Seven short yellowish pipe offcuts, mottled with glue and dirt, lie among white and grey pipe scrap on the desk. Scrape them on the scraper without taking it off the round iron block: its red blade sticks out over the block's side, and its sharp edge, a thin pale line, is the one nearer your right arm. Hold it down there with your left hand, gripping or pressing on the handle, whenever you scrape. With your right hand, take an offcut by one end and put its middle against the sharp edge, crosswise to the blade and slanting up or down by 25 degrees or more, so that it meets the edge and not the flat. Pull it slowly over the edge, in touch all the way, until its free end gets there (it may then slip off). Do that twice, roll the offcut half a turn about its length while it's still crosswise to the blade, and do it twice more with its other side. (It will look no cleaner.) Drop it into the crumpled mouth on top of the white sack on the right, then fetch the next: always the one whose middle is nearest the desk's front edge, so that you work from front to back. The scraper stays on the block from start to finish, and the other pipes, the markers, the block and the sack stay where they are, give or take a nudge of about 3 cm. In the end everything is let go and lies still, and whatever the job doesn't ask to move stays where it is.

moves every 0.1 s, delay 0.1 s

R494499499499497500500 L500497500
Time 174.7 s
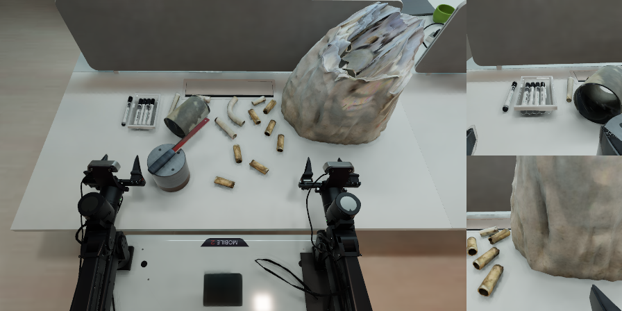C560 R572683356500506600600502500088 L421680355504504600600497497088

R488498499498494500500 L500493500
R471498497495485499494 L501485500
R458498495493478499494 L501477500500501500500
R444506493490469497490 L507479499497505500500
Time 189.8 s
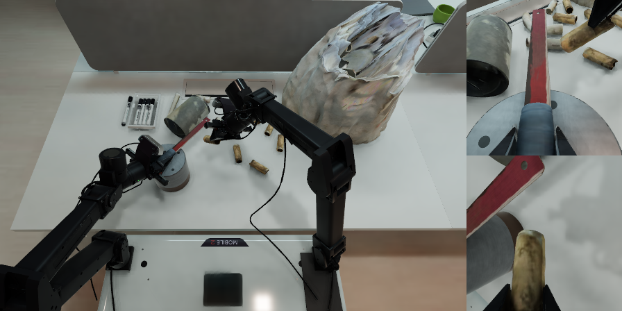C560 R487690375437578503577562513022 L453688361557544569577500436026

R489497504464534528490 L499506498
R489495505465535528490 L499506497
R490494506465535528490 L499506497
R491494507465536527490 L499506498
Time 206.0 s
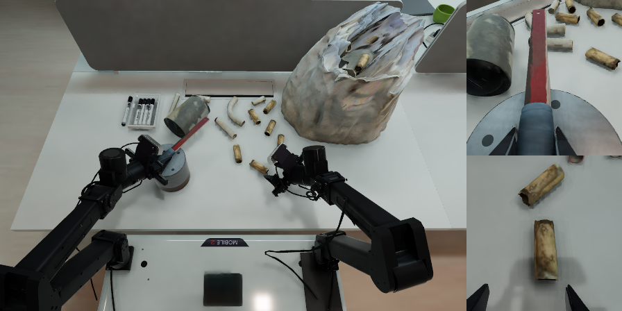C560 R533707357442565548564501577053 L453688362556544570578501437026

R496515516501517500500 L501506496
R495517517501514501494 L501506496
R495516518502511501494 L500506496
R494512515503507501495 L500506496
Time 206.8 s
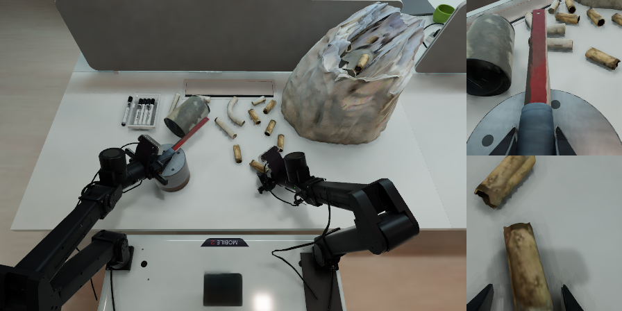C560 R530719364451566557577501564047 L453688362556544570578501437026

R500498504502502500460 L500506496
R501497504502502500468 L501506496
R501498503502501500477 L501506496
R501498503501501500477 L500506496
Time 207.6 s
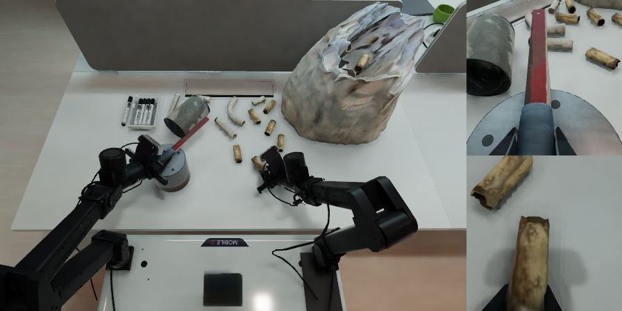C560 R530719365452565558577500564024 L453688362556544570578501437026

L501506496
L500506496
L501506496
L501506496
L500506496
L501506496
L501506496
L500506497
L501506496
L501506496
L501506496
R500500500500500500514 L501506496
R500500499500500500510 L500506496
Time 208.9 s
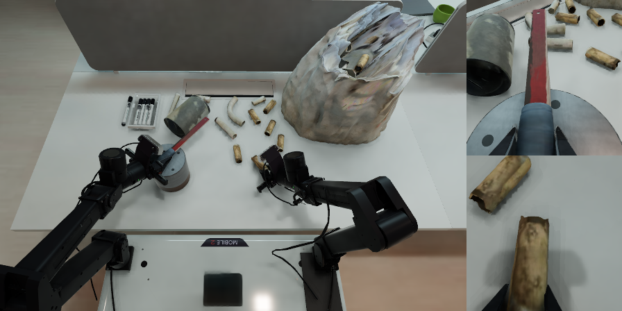C560 R530718365452565559577500563029 L453688362556544570578501437026

R500500500500500500507 L501506496
L501506496
L500506496
L501506496
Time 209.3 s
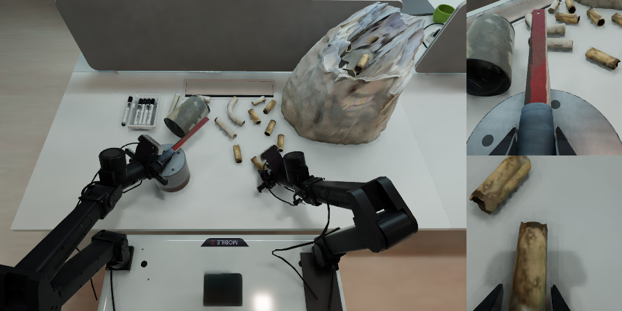C560 R530718365452565559577500563033 L453688362556544570578501437026

R499501500502501502500 L501506496
R499501501504502503500 L500506496
R498500502507503506500 L501506496
R498498504510504508500 L501506496
R498496504510504507500 L500506496
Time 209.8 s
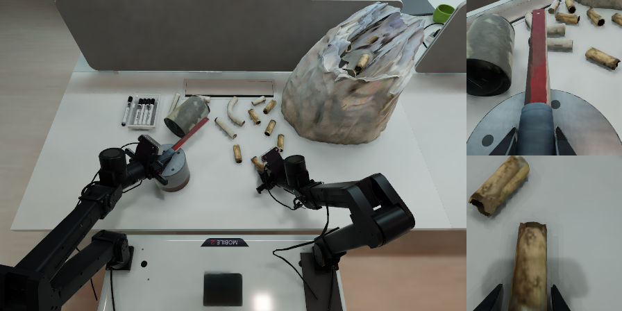C560 R529719365450558565579500561033 L453688362556544570578501437026

R498494505509503505500 L501506496
R499495504505502503500 L501506496
R499497501 L501506496
R500500500 L501506496
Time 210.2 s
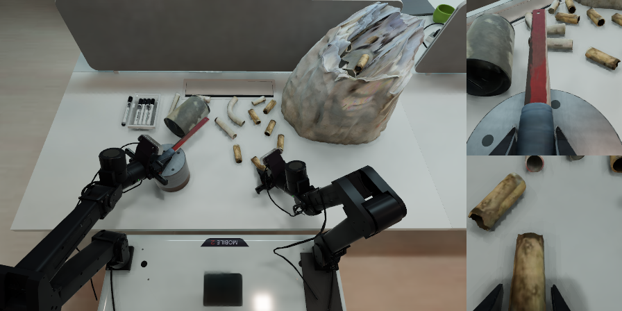C560 R529718367449551570581500559033 L453688362556544570578501437026

L500506496
L500506496
L501506496
L501506496
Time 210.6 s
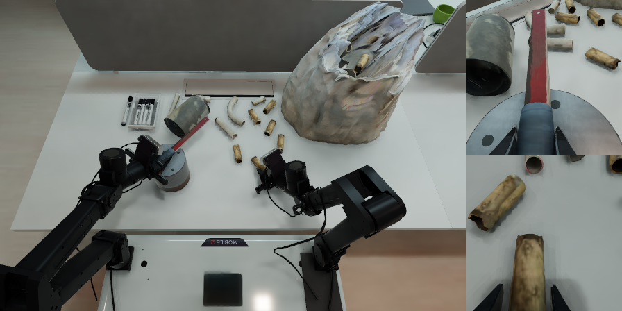C560 R529718367449550570581500559033 L453688362556544570578501437026

L501506496
L501506496
L501506496
L501506496
L500506496
L500506497
R500500500500500500467 L501506496
R500500499500500500467 L501506496
R500500500500500500478 L501506496
R500500500500500500478 L501506496
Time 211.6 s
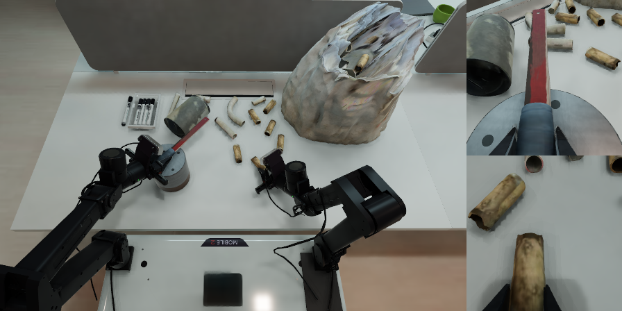C560 R529718367450550570581500559023 L453688362556544570578501437026

R500500500500500500478 L501506496
L501506496
L501506496
L500506496
L500506496
L501506496
L501506496
L501506496
L501506496
L501506496
L501506496
L500506496
L500506496
L501506496
R499494500 L501506496
R498488500 L501507496
R489476502500499497490 L501507496
R481469504500498493490 L501508496
R467470506500497485490 L501509496
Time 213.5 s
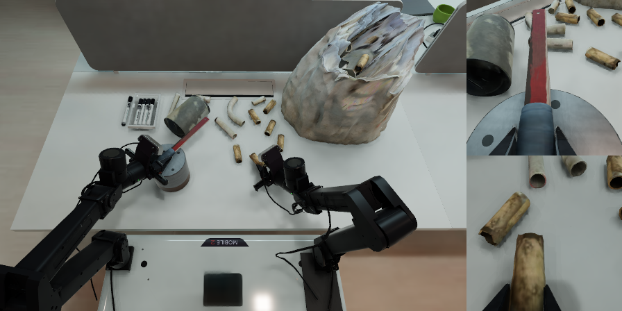C560 R524708368449550571580497560023 L453688362556544570578501437026

R458475506499495477490 L501510497
R452481507499492470490 L500510497
R452486507499490465490 L500511496497501500490
R452491506497487463490 L500511496497500501490
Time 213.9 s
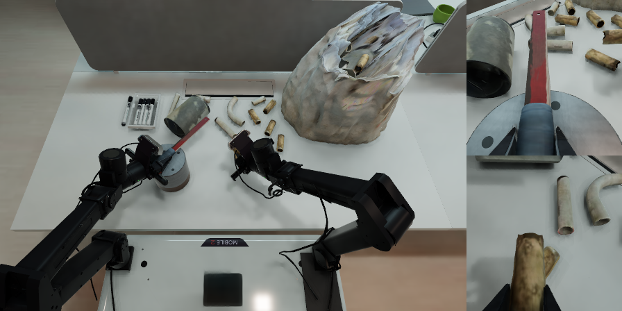C560 R504698372461564566568472568023 L453688362557543570577501437026

R454492507496485464490 L500511496496500501490
R461493507494484468490 L500511496496500501490
R468494506494485472490 L500511496496500501490
R477494506495488479490 L500511496496500501490
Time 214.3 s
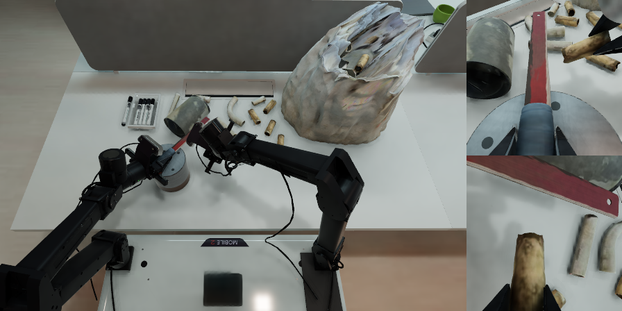C560 R483693376477580555535454581023 L453688362557543570577501437026

R483494506496491485490 L500511496496500501490
R491495504497495491490 L500511496496500501490
R496496503498498495490 L500511496496500501490
R500498501 L500511496496500501490
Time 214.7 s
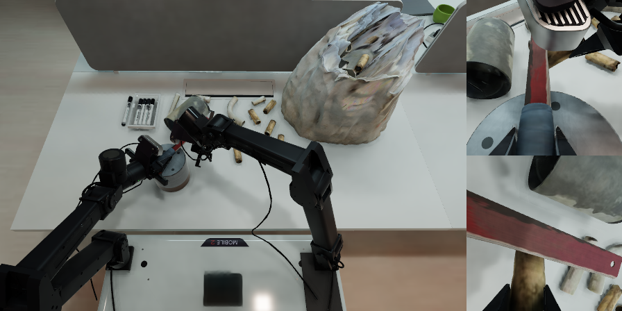C560 R478692378481584552526453584023 L453688362557542570577501437026

R502499499 L500511496496500501490
R502499499 L500511496496500501490
R502498499 L500511496496500501490
R502498499 L500511496496500501490
R502499499 L500511496496500501490
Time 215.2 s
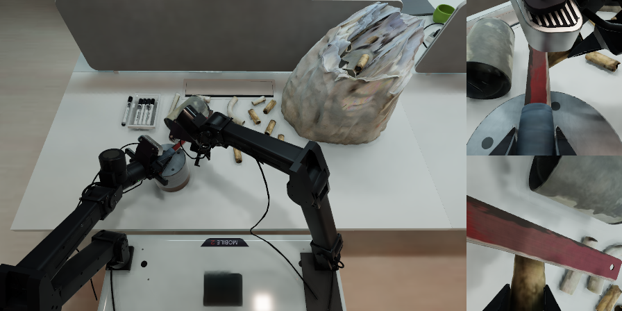C560 R479692378482584551526454585023 L453688362557542570577501437026

R501498500 L500511496496500501490
L500511496496500501490
L500511496496500501490
L500511496495500501490
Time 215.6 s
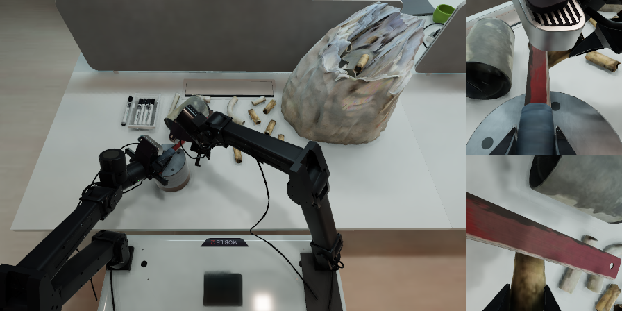C560 R479692378482584551525454585023 L453688362557542571577501437026

L500511496495500501490
L499512495495500501490
L499512495496500501490
L500511495496500501490
R498498502 L500511495495500501490
R496496503 L499511495495500501490
R494494505 L499512495495500501490
